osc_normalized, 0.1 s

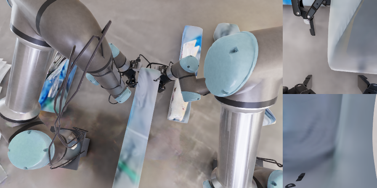R 424 21 28, 1 43 -90, 100 -3 0, 88. L 428 124 27, -2 -40 -92, -100 4 0, 88. Camera 80 34 937, 27 6 -96, 15 -99 -2

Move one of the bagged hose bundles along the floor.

[0.058, -0.002, 0.002, 0.000, 0.000, 0.000, -1.00, 0.059, -0.002, 0.001, 0.000, 0.000, 0.000, -1.00]
